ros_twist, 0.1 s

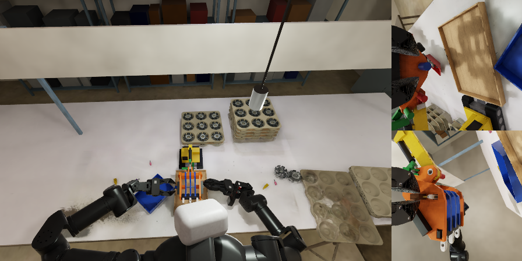R 409 -58 222, 12 96 24, -93 2 37, 11. L 394 120 221, 24 -73 -64, 93 -3 37, 36. Camera -57 16 1258, 64 -3 -77, -5 -100 0

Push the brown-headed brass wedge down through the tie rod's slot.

right_twist: {linear: {x: 0.000, y: 0.000, z: 0.000}, angular: {x: 0.00, y: 0.00, z: 0.00}}
right_gripper: {position: 0.000}
left_twist: {linear: {x: 0.000, y: 0.000, z: 0.000}, angular: {x: 0.00, y: 0.00, z: 0.00}}
left_gripper: {position: 0.036}
